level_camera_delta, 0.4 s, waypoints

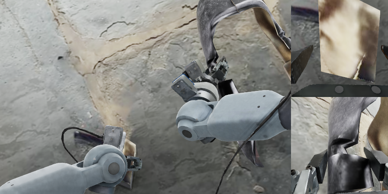R 210 1283 504, 30 60 74, 64 -70 31, 57. L -81 1313 226, 2 97 22, 99 1 -15, 101. Camera 1428, 0 95 30, 100 0 0

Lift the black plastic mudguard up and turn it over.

R476501476500465499459 L527457504513519503501
